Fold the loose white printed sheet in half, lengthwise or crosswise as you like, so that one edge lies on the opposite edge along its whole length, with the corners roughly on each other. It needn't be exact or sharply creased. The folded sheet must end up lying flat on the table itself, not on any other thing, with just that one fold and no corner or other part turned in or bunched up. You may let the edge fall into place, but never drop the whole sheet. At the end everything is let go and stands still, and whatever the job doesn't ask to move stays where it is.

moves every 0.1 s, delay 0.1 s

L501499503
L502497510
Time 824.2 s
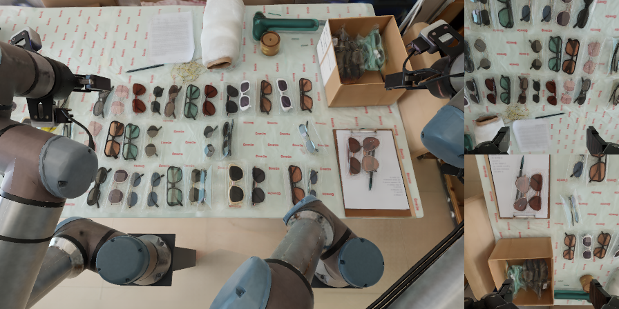C570 R595633342502587548400501503088 L412636344499588547400498501087

L505494522
L508490538499500500500
L511488556
L514488574498500500500
L515492591497500500500
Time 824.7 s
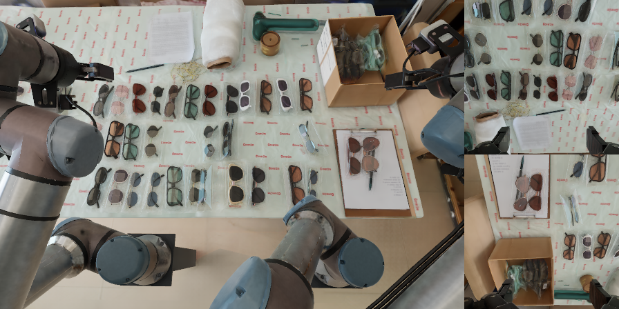C570 R595633342502587548400501503088 L414634354499589546400498501087

L516498608497500500500
L515508623497500500500
L513520636497500500500
L509520607
L506532614497500500500
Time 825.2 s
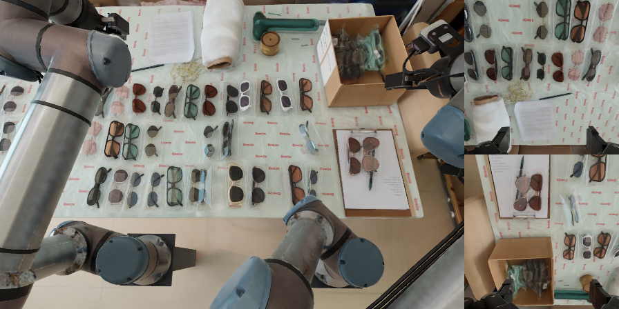C570 R595633342502587548400501503088 L419635389499590543400498501087

L503546622497499500500
L501540598
L498555609497499500500
L493572616497500500500
L493561593
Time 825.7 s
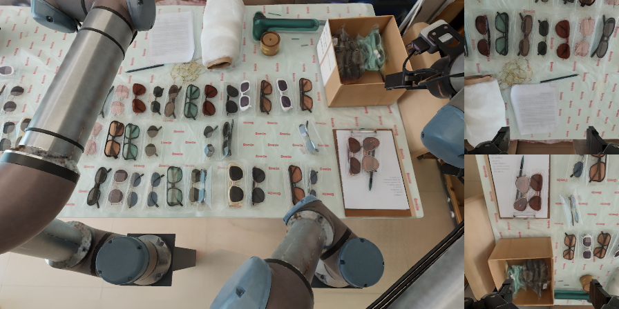C570 R595633342502587548400501503088 L419648421498591540400498501087

L489578601497500499500
L484593604
L486578582
L481593586498500499500
L477605584498500499500
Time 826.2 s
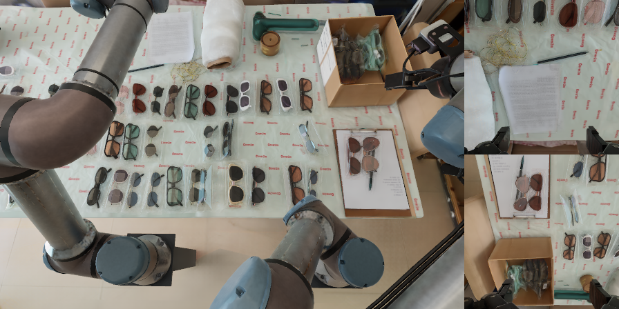C570 R595633342502587548400501503088 L416672450499592538400499501087

L481586565
L478598564498500500500
L476604560498500500500
L473612557498500499500
L478589543
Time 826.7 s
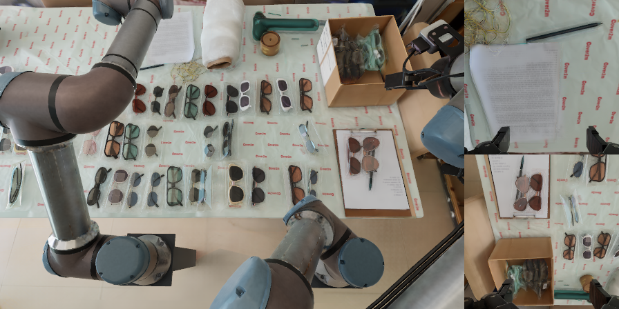C570 R595633342502587548400501503088 L409701471499593536400499501087

L478586537498499499500
L480578529
L482570524
L485556518
L490538512
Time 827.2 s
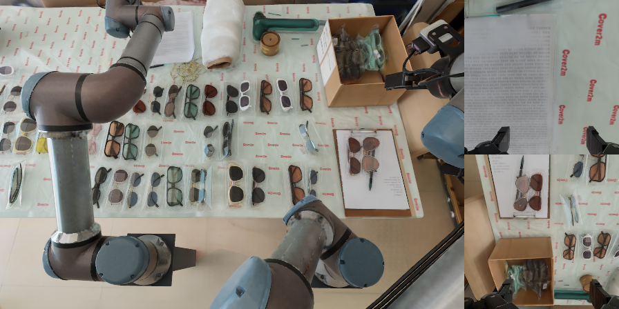C570 R595633342502587548400501503088 L403726481500594534400500500087

L494523507
L497512504
L498506502
L499503501
L499502501
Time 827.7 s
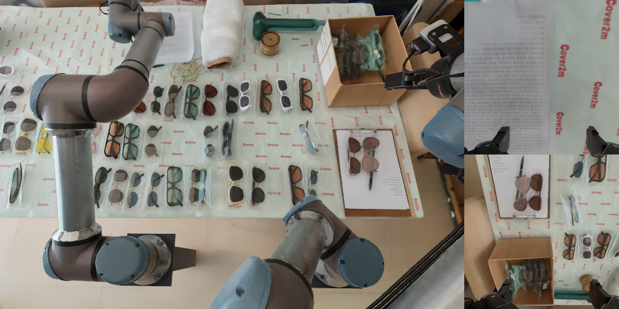C570 R595633342502587548400501503088 L402731482500594534400500500087

hold
hold
hold
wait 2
L501500500500500500460
L501501500499500500460
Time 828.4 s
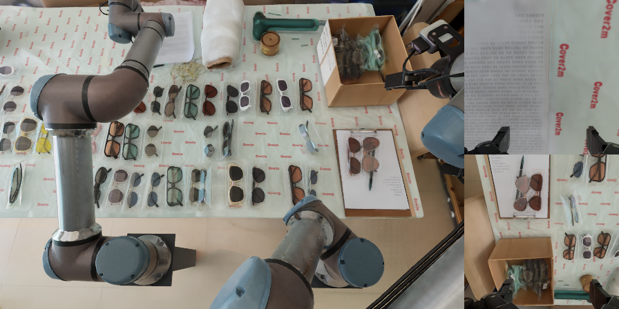C570 R595633342502587548400501503088 L402731483500594534400500500087

L501502500499500500460
L502503499
L502504499499500500460
L502504499500500500466
L502504499500500500481
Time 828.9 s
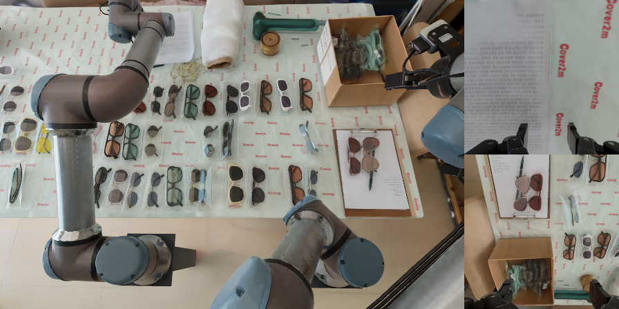C570 R595633342502587548400501503088 L402732483500594534400500500047

L503505500500500500482
L502505499500500500488
L502505499
L502505499
L501505499
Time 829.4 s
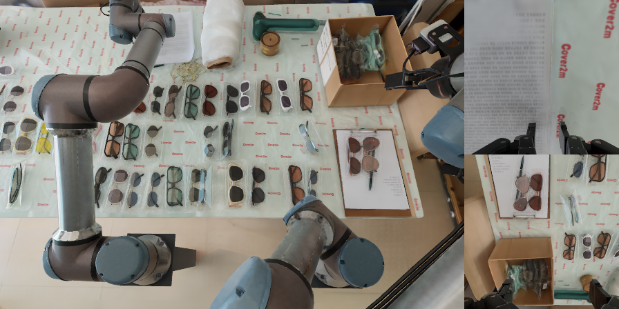C570 R595633342502587548400501503088 L402733483500594534400500500029

L501505499
L501506499
L501506499
L501506500
L501505500
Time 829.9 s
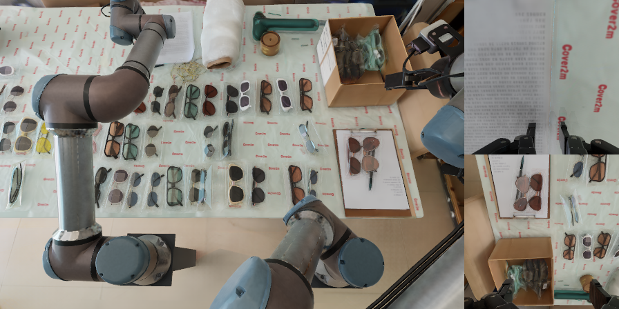C570 R595633342502587548400501503088 L402734483500594534400500500030

L501505500
L501505500
L501504500
L501504500
L501504500
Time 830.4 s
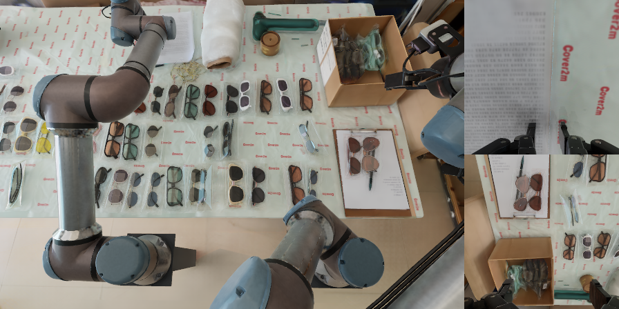C570 R595633342502587548400501503088 L402735483500594534400500500030

L501505499
L501505499
L501505499
L501506499
L501506499
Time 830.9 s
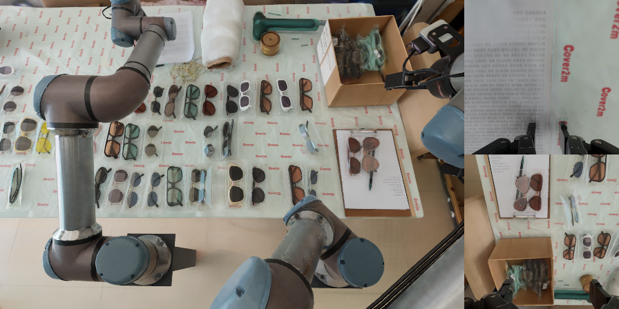C570 R595633342502587548400501503088 L402736483500594534400500500030

L501506499
L501506499
L501505499
L501505499
L501505499
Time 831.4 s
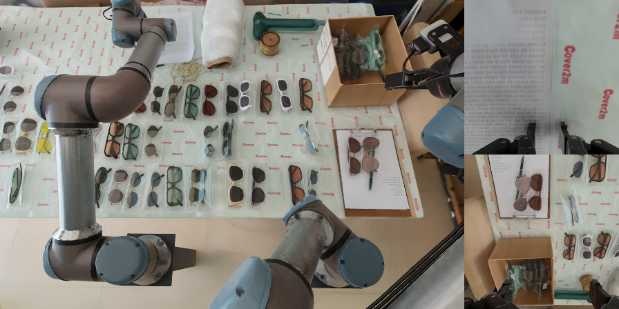C570 R595633342502587548400501503088 L402738483500594534400500500030

L501505499
L501506499
L501506499
L501507499
L501508499
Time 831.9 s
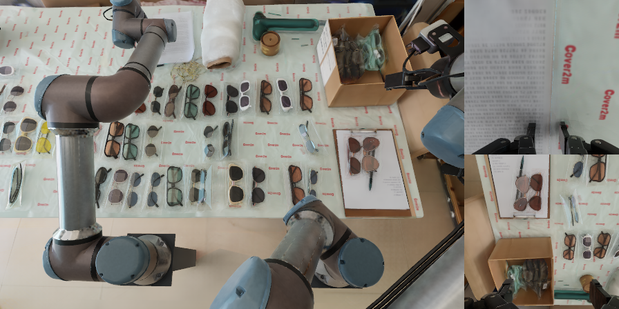C570 R595633342502587548400501503088 L402738483500594535400500500030

L500500500
hold
L500499499
L500498499
hold
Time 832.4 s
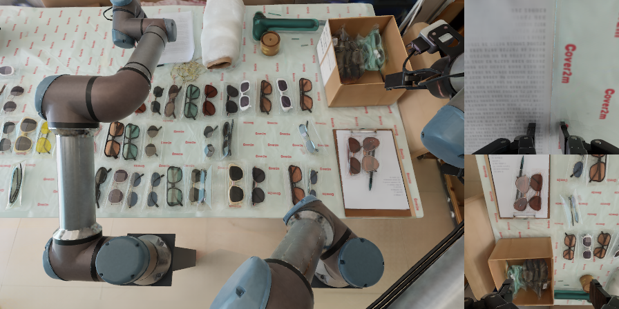C570 R595633342502587548400501503088 L402738483500594534400500500030

L500497499500500500470
L500495499501500500470
L500495499501500500470
L500495499
L500496499500500500480
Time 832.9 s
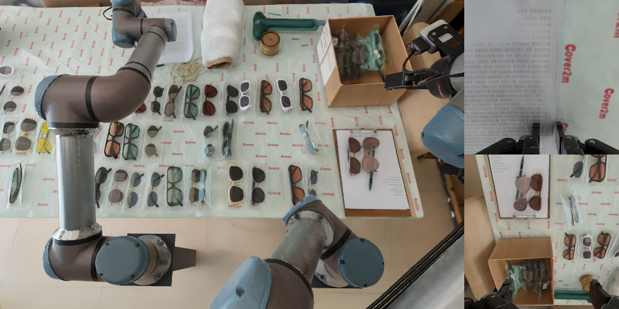C570 R595633342502587548400501503088 L402737483500594535400500500008

L500497500500500500492
L500496500500500500492
L500497500500500500492
hold
hold
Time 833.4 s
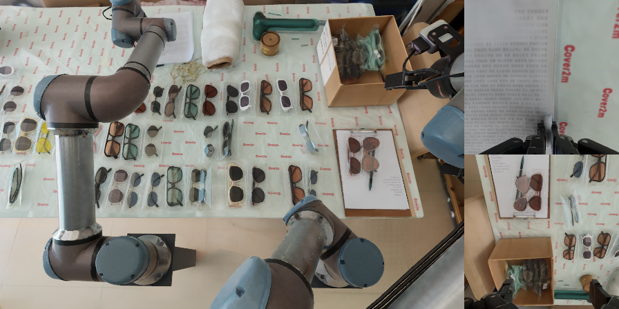C570 R595633342502587548400501503088 L402736483500594535400500500008

hold
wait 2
L501485502500500504492
L501469503500500508492
L512450504500500515492
L522435505500500520492
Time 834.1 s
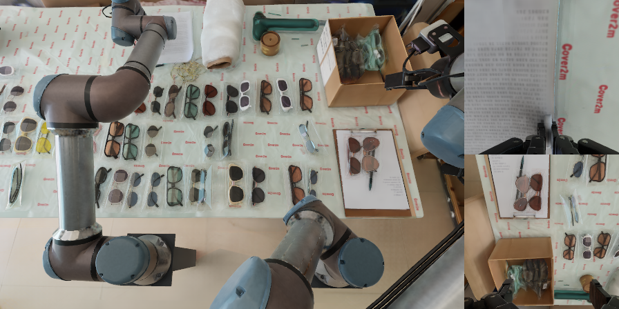C570 R595633342502587548400501503088 L402732483496594535400496500008

L540433505500500523492
L556435505500500525492
L554451504500500521492
L548467503500500516492
L539480502501500512492
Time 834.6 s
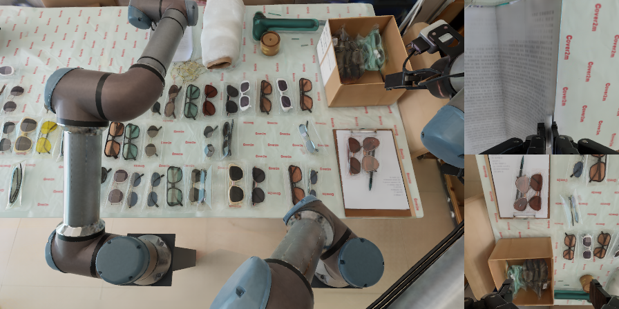C570 R595633342502587548400501503088 L415714485475591534404473500008

L532489501501500509492
L528494500500500508492
L526496500500500507492
L525498500500500507492
L523501500500500506492
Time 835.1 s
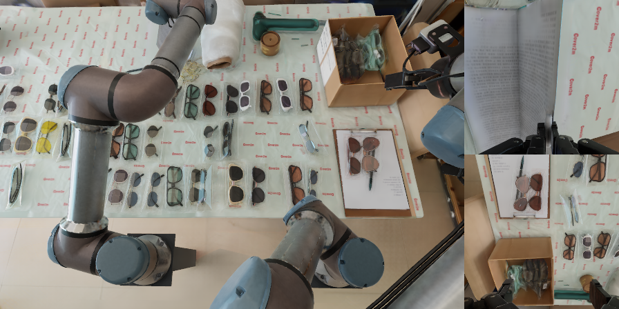C570 R595633342502587548400501503088 L424710485467588535406465500008

L522505500500500506492
L522508500500500506492
L522510500500500507492
L523511500499500507492
L523512500499500507492
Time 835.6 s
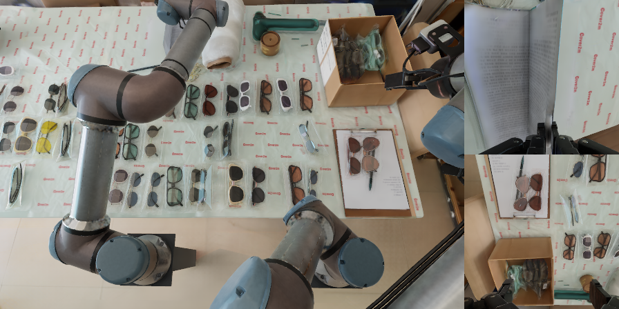C570 R595633342502587548400501503088 L431711485461585535409459500008

L523512500499500507492
L523513499500500507492
L518511499500500506492
L517513499500500505492
L516514500500500505492
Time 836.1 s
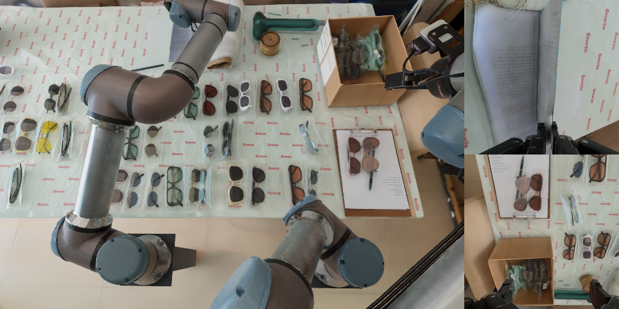C570 R595633342502587548400501503088 L437714485456582535412453500008

L517517500499500505492
L518518500499500505492
L519519500499500505492
L515516500500500504492
L512514499500500503521
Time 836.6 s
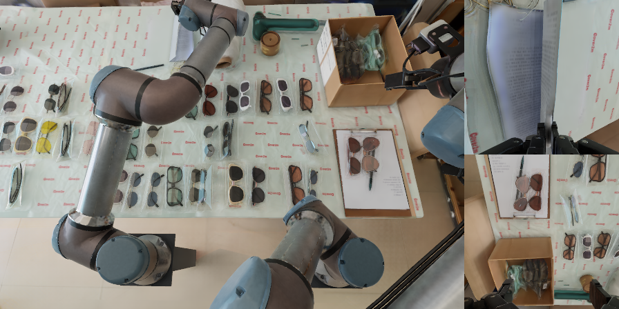C570 R595633342502587548400501503088 L442717485452580535414448500008

L509511499500500502521
L510502497500500501521
L512493496500500501521
L512475490499500494535
L512457484500500488520
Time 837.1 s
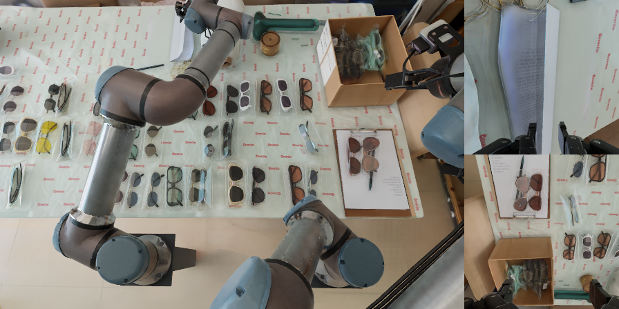C570 R595633342502587548400501503088 L445718484450580535415447500029

L509441478500500481540
L505433473500500477540
L498434471500500475540
L495437470500500474539
L494454477500500480530
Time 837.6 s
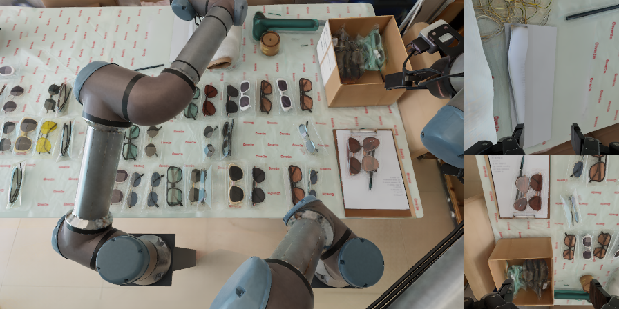C570 R595633342502587548400501503088 L447700478468588535406466500069

L495470484500500487518
L497484491500500493513
L499493495500500496500
L499497497
hold
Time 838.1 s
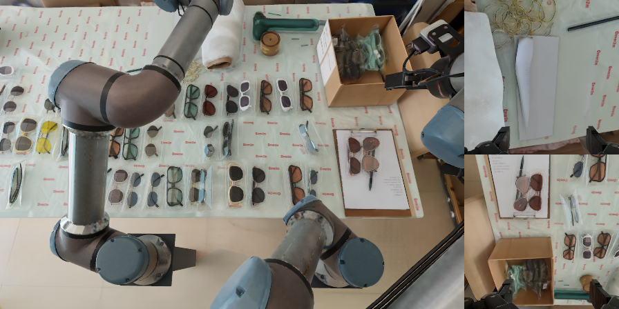C570 R595633342502587548400501503088 L446692474479591535403477500087

hold
hold
hold
hold
hold
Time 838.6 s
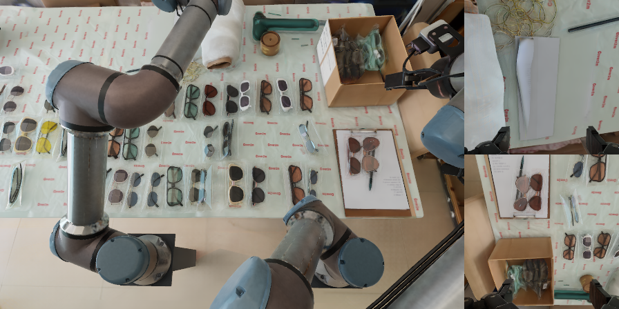C570 R595633342502587548400501503088 L446692473480591535402478500087

hold
hold
hold
hold
hold
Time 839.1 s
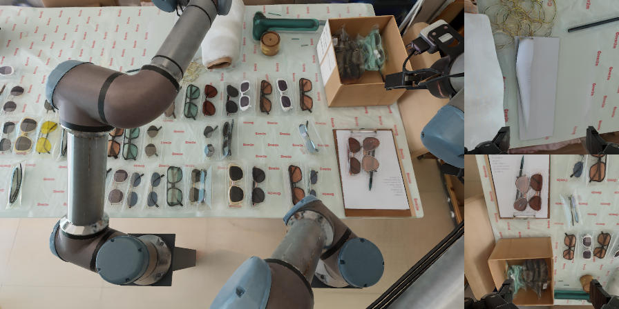C570 R595633342502587548400501503088 L446692473479591535402478500087

hold
hold
hold
hold
hold
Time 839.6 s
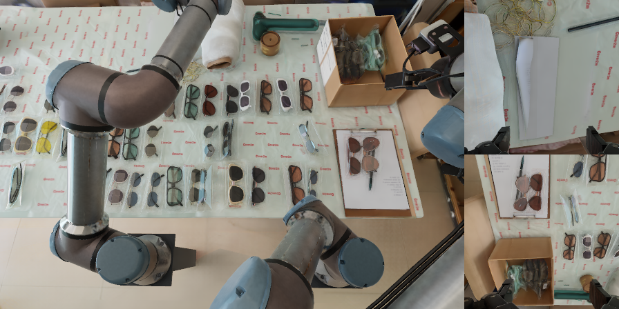C570 R595633342502587548400501503088 L446692473479591535402478500087

done
